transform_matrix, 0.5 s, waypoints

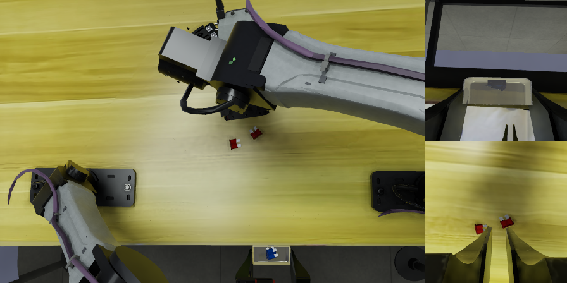R 138 8 70, 24 2 -97, 14 -99 2, 15. L -123 -39 -12, 47 -2 -88, -2 100 -3, 66. Camera -2 -1 697, 13 10 -99, 1 -100 -10
right matrix: 0.960 0.137 0.244 0.138 0.137 -0.990 0.017 0.008 0.244 0.017 -0.970 0.070; gripper: 0.015
left matrix: -0.885 -0.023 0.466 -0.123 -0.035 0.999 -0.017 -0.039 -0.465 -0.032 -0.885 -0.012; gripper: 0.066

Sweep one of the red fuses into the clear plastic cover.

right matrix: 0.914 0.157 0.373 0.132 0.158 -0.987 0.028 -0.001 0.373 0.033 -0.927 0.024
left matrix: -0.883 -0.022 0.468 -0.120 -0.026 1.000 -0.002 -0.041 -0.468 -0.014 -0.884 -0.031; gripper: 0.026
